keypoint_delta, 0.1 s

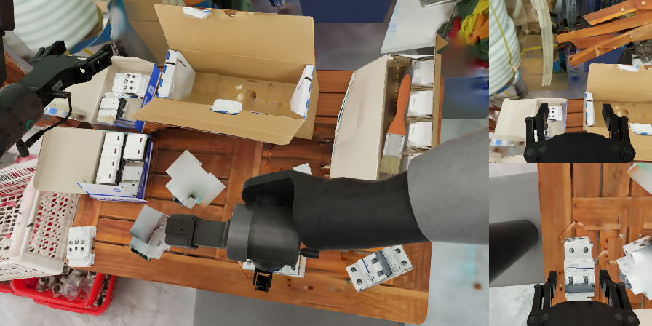R -162 759 87, -22 98 3, 15 1 99, 58. L -390 562 373, 16 56 81, 98 3 -21, 72. Camera 839, -24 92 30, 97 25 0

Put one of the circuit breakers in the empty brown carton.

R502508501503500505501499496
